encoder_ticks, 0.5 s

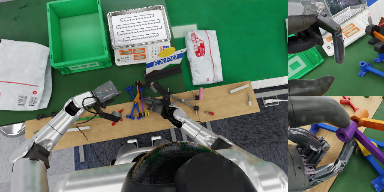R joints -14 -6 47 -75 -40 -10 19, 346 -14 74, 6 100 0, 39 -3 -92, 17, tips 64 142 99, 66 141 131, 26 100 80, 23 99 84, 8 124 87. L joints -37 30 -58 -85 -54 -14 -22, 358 129 127, 10 -25 -96, -53 81 -26, 18, tips 38 -135 107, 22 -134 144, -11 -109 87, -17 -111 85, -26 -133 88. Camera 155 10 1008, 22 -3 -98, -13 -99 0
1883,1976,2583,1195,1597,1938,2266,17,64,142,99,66,141,131,26,100,80,23,99,84,8,124,87,1624,2386,1385,1085,1434,1886,1797,18,38,-135,107,22,-134,144,-11,-109,87,-17,-111,85,-26,-133,88

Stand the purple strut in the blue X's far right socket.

1902,1998,2579,1194,1608,1902,2244,0,64,142,99,66,141,131,26,100,80,23,99,84,8,124,87,1624,2386,1385,1085,1434,1886,1797,22,38,-135,107,22,-133,144,-11,-109,87,-17,-111,85,-26,-133,88
